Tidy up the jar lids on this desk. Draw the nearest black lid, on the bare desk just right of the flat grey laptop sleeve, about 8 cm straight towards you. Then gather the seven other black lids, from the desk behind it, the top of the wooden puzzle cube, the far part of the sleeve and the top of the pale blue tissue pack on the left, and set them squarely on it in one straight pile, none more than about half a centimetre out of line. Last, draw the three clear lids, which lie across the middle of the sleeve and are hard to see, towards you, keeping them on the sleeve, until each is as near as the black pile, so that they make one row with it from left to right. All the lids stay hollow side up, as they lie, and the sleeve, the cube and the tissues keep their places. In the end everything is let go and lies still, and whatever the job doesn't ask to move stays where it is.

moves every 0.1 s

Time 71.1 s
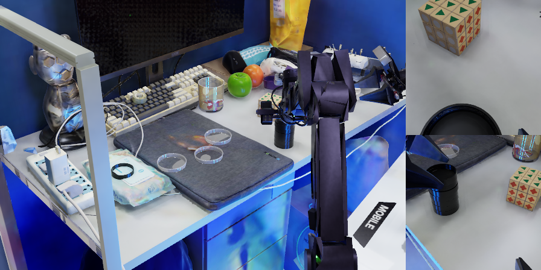C531 R601647556405532500500502600072 L555661548501556583600501498072

L501504500
hold
hold
L500488499
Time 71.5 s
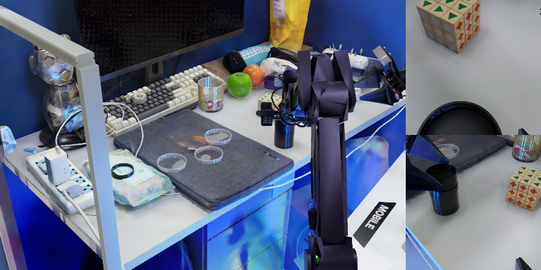C531 R601647556405532500500502600072 L555662548502556583600501497072

L499477499
L487474492499497499500
L474478485498494499500
L468487481497492499500
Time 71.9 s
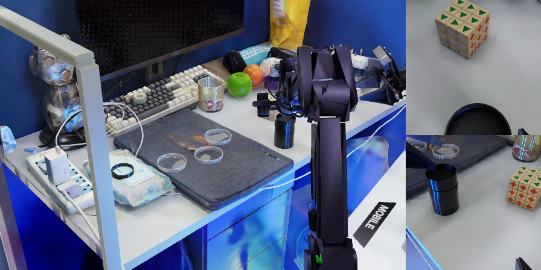C531 R601647556405532500500502600072 L550654545499557582600500501072

L466495479496492499500
L467499479496492499500
L465500479496491499500
L477499486497494499500
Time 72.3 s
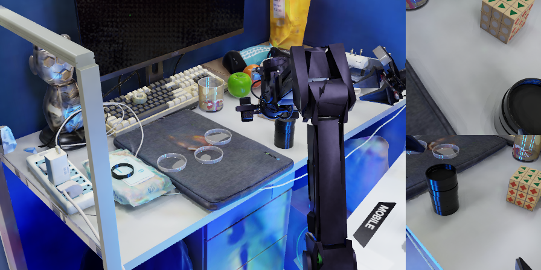C531 R601647556405532500500502600072 L538654538492561579599499511072

L477499485497494499500
L473500481497493499500
L466500478497491499500
L476499486498493499500
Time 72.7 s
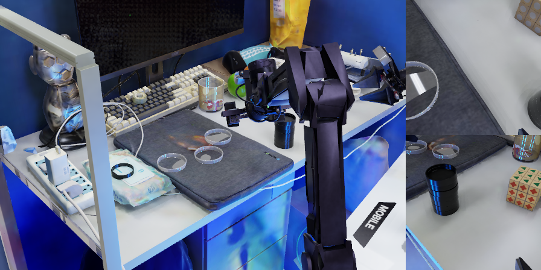C531 R601647556405532500500502600072 L527654532486563576598498520072

L478500486497494499500
L474500482497493499500
L465500477496491499500
L477500484497494499500
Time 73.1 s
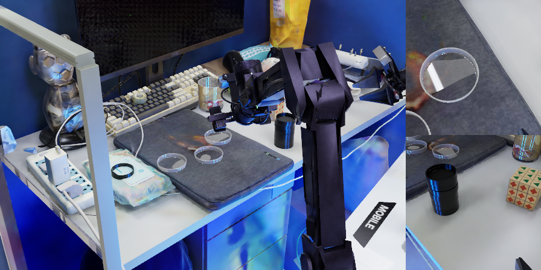C531 R601647556405532500500502600072 L517654526480566572596498528072

L478501484497494499500
L474501481497493499500
L465501477496491498500
L478500485498494499500
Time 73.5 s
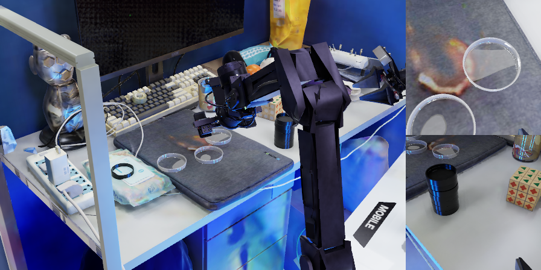C531 R601647556405532500500502600072 L507654520475569568593497536072

L479501485497495499500
L475499483497494499500
L465499477496491499500
L478498485498494499500
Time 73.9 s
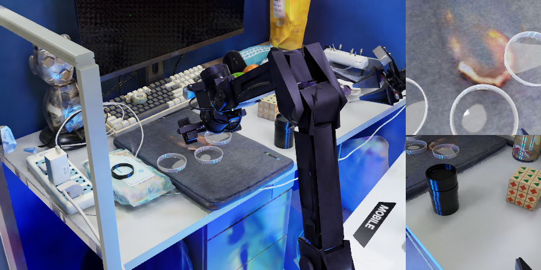C531 R601647556405532500500502600072 L497655514471572563590497544072

L478498485498495499500
L474499483497494499500
L465499478497491499500
L478499485497494500500
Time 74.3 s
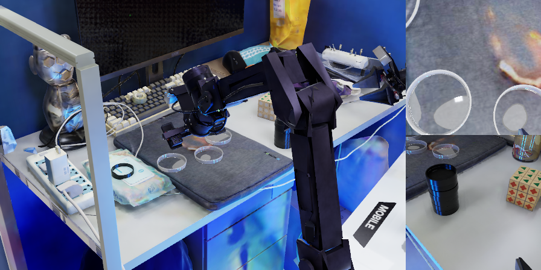C531 R601647556405532500500502600072 L487655508467574559585497552072

L479501485497495500500
L475501483496494499500
L466502477496492499500
L478503484496495499500
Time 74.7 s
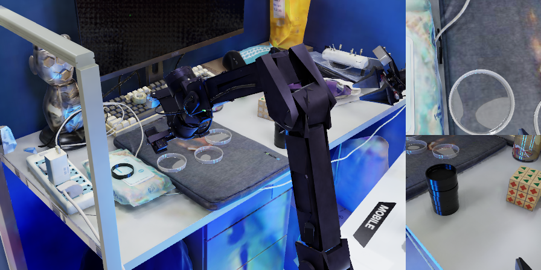C531 R601647556405532500500502600072 L478655501463576554581497559072

L480503485496495499500
L475503483496494499500
L469503479496492499500
L478503484496494499500
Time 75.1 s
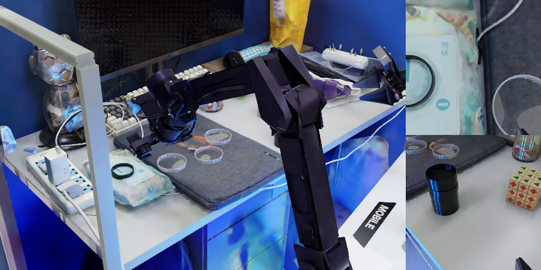C531 R601647556405532500500502600072 L468655496460578548576498565072

L484502487497496499500
L485502488497497499500
L484502487497496499500
L487502489497497499500
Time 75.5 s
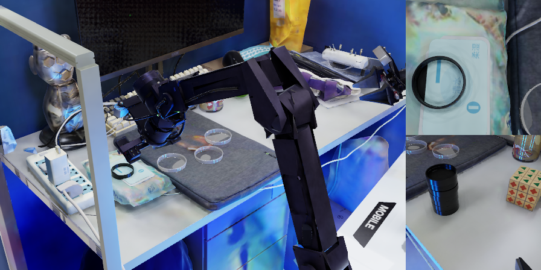C531 R601647556405532500500502600072 L462656492458579545572499569072

L490502491498497499500
L492502493
L493502493498498500500
L493501493
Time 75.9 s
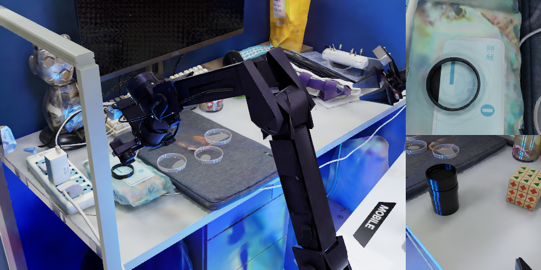C531 R601647556405532500500502600072 L459656490458580543571499571072

L493501494498498499500
L493502493498498499500
L496502494
L498502496
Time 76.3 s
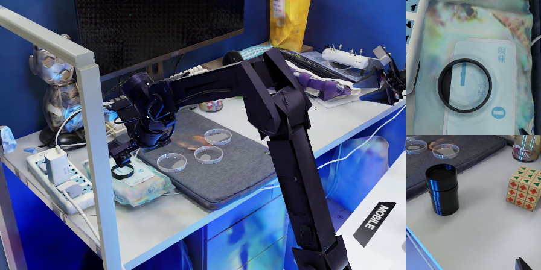C531 R601647556405532500500502600072 L457656489458580542570500572072

L499501498
L500501498
L500501497
L500501497
L500501498
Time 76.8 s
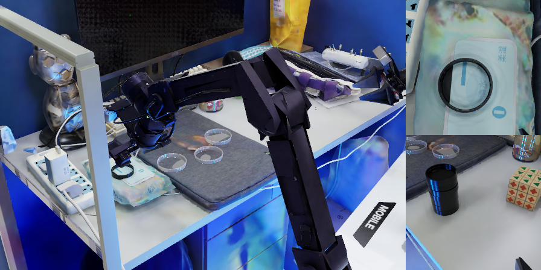C531 R601647556405532500500502600072 L457656489458581541570500572072

hold
hold
hold
L495504505
L489508511
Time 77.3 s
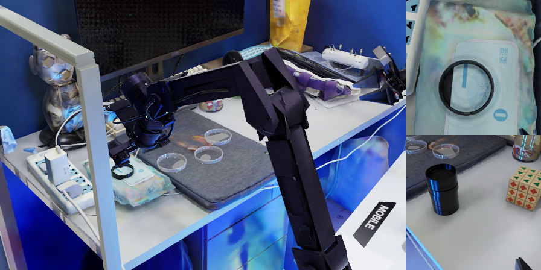C531 R601647556405532500500502600072 L456657490458581541570500572072

L486512514
L486513515
L488514513
L489515511
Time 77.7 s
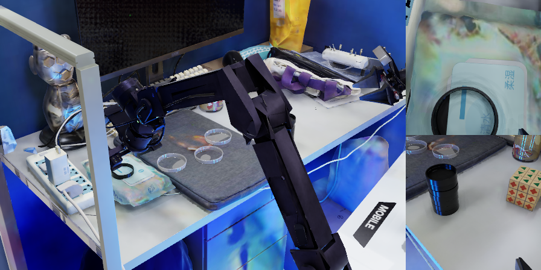C531 R601647556405532500500502600072 L451663494458581540570500572072

L493514507
L496512504
L498509502
L499509501
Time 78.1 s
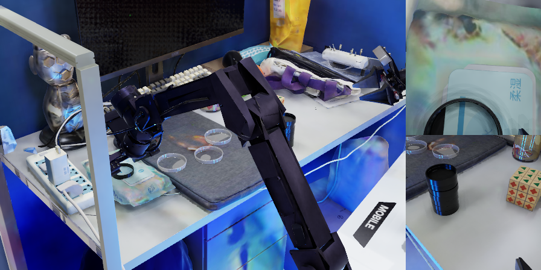C531 R601647556405532500500502600072 L450667495458581541570500572072

L499507500
L499505501
L500503501500500500485
L500502500500500500485
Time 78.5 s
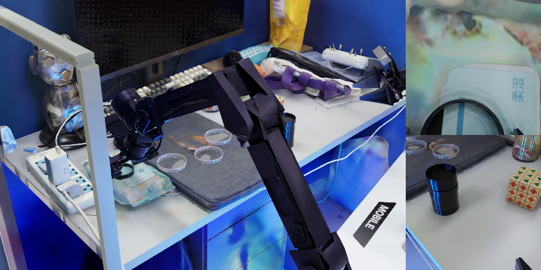C531 R601647556405532500500502600072 L450669496458581541570500572062

L500501500500500500491
hold
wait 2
L500501500500500500491
L500501500500500500491
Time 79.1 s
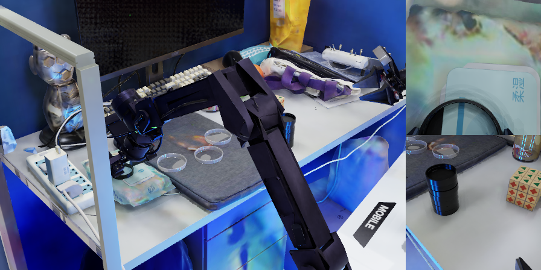C531 R601647556405532500500502600072 L450669496458581541570500572053

L500500500500500500495
L500500500500500500495
L500500500500500500495
L503489501500501500489
L506477503
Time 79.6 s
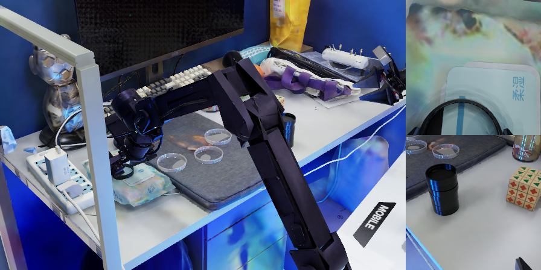C531 R601647556405532500500502600072 L450668495458582540570500572052

L519476508500504501490
L530478514501507501490
L537486516501509500490
L525492509500506500490
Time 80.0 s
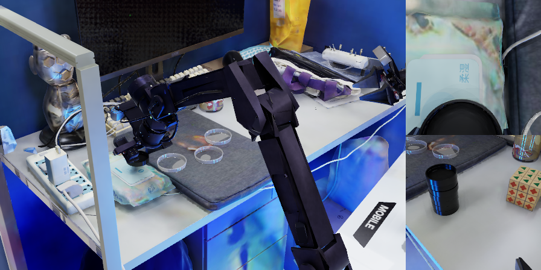C531 R601647556405532500500502600072 L460662500461581543575501566052

L524493509500506500490
L530493512501507500490
L537492515501509500490
L528492513501507500490
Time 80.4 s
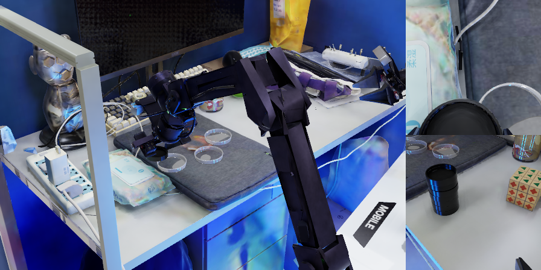C531 R601647556405532500500502600072 L472661505465582546581501559052

L525492512501506500490
L530493512501507500490
L537493515501508500490
L528494512501506500490
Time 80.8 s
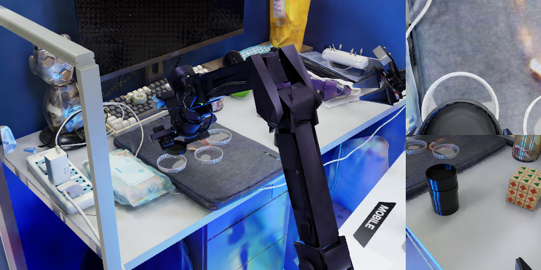C531 R601647556405532500500502600072 L483660509470582549586501551052

L525493511501506500490
L529493512502507500490
L537492515501508500490
L528493512501506500490
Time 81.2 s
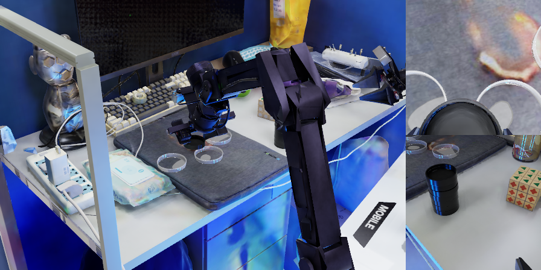C531 R601647556405532500500502600072 L495660514475582552590501543052

L526493510501506500490
L529493511501506500490
L537493514501508500490
L528494511501506499490
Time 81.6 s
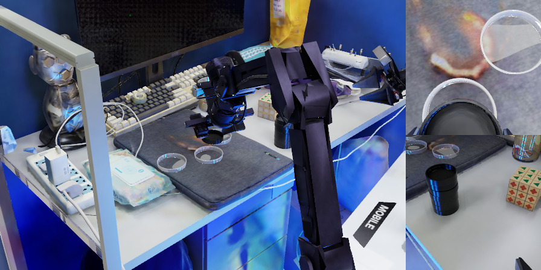C531 R601647556405532500500502600072 L506659519479581554594501534052

L525494510501506499490
L529493512501506500490
L537493515501508500490
L529495511500506499490
